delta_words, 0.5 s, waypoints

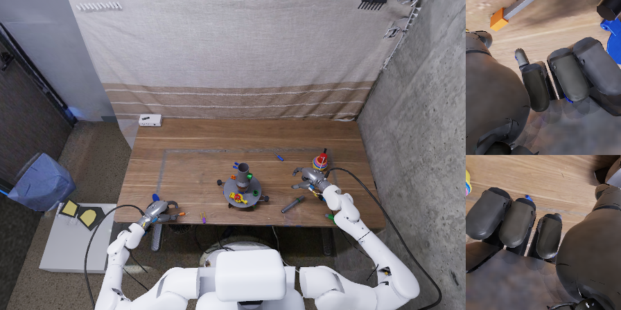R 290 1193 601, -45 89 8, -27 -5 -96, 58, tips -56 -131 234, -55 -198 235, -22 -142 136, 2 -144 130, 17 -149 127. L -320 1349 505, 51 86 7, -13 0 99, 33, tips -73 149 215, -72 191 216, -40 150 120, -16 154 117, 1 158 112. Camera 1402, -1 84 54, 100 2 0

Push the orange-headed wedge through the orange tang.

R right 0 tipaway 0 open 2t500500500i500501500r500500500 L right 23 down 35 away 1 tipaway 0 close 8t502503499i502496499l500500500
